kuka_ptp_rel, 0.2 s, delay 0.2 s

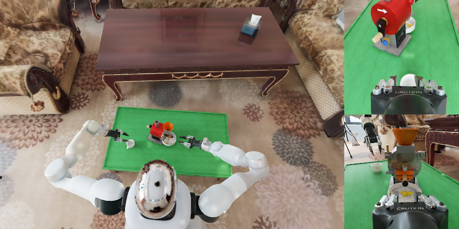R joints 12 40 -93 80 69 32 -24, 490 -79 309, 31 89 -35, 94 -33 0, 35. L joints 18 -23 29 -74 -29 -5 66, 464 315 307, 11 -65 -75, -99 -14 -2, 42. Camera -85 -34 1651, 51 2 -86, 8 -100 2

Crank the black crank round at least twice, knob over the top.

R: GRIP(34.1)
L: PTP_REL {A1 -5.31, A2 -4.69, A3 1.02, A4 2.56, A5 3.92, A6 0.42, A7 5.01}
L: GRIP(39.8)
